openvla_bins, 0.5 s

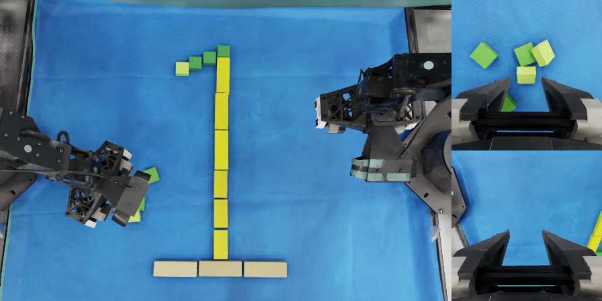R 215 -44 670, -1 23 97, -100 -1 -1, 47. L -213 86 768, 20 35 92, -41 88 -25, 47. Camera 801, 2 -23 -97

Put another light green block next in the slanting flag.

128 128 128 128 128 128 181 129 130 133 128 128 128 182
